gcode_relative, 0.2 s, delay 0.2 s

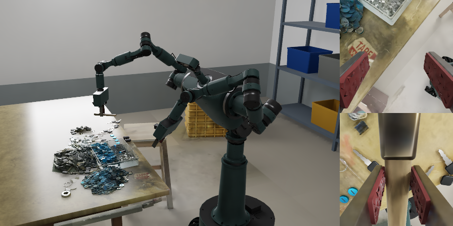R 706 -465 98, 0 0 -100, -64 -77 0, 21. L 661 146 140, 26 -43 -86, -86 -51 0, 50. Base. Camera 1358 1427 817, -48 -81 -34, -86 51 0

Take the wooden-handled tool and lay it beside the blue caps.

T1 G91 G1 X-2.7 Y58.7 Z2.4 A0.1 B0.3 C-7.5 S0.0
T2 G91 G1 X3.5 Y-43.4 Z3.5 A0.0 B0.1 C-2.5 S47.7
